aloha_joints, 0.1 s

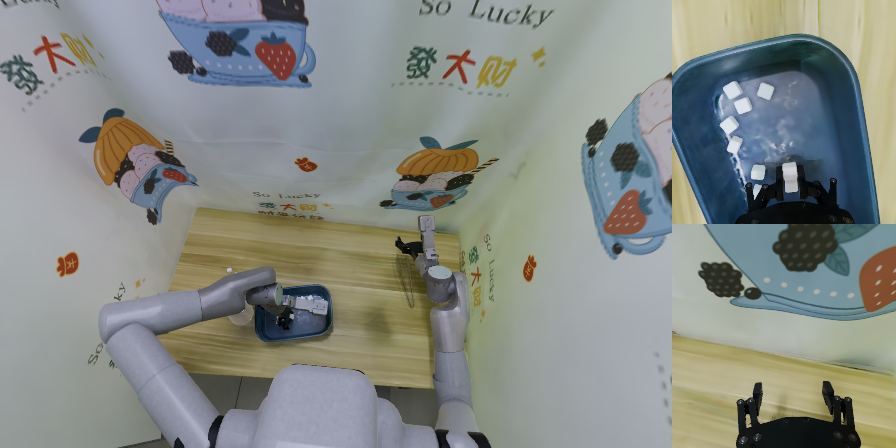R joints 15 15 -7 -103 21 61 -2, 563 -228 142, 79 14 -60, 17 -99 -1, 70. L joints -90 51 117 -114 -39 50 -36, 316 157 38, 0 -14 -99, -100 2 0, 16. Camera 74 -11 1181, 46 3 -89, 6 -100 0
[-1.574, 0.892, 2.046, -1.996, -0.688, 0.872, -0.624, 0.23, 0.254, 0.268, -0.117, -1.792, 0.367, 1.070, -0.033, 1.00]

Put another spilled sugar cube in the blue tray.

[-1.553, 0.885, 2.049, -1.984, -0.684, 0.862, -0.608, 0.14, 0.254, 0.268, -0.117, -1.792, 0.367, 1.070, -0.033, 1.00]
